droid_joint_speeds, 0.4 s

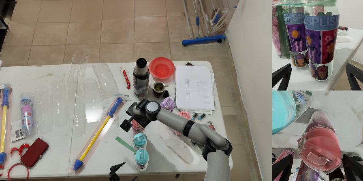R joints -62 17 -69 -83 -23 8 -79, 476 26 223, -1 -1 -100, 68 73 -1, 76. L joints 20 62 -44 -104 10 -45 1, 258 78 93, 66 -75 -7, -75 -66 -1, 87. Camera 20 31 1354, 48 1 -88, 0 -100 -1

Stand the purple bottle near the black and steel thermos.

[-0.12, 0.05, 0.03, -0.08, 0.10, 0.01, -0.05, 0.04, 0.00, 0.00, 0.00, 0.00, 0.00, 0.00, 0.00, 0.02]
